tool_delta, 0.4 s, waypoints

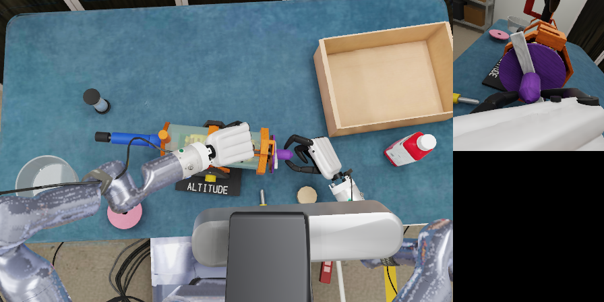R 155 990 161, -96 26 3, -6 -31 95, 25, tips -31 82 144, -33 121 145, -39 82 102, -49 85 83, -67 89 77. L 11 904 166, -1 100 1, 99 0 16, 22, tips 38 82 140, 43 120 138, 48 81 97, 58 84 76, 74 85 68. Camera 1124, 0 99 17, 100 0 0

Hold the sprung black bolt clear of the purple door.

R480523456512478488475t500499500i500499500 L501500492499500499520t501496502i500507502
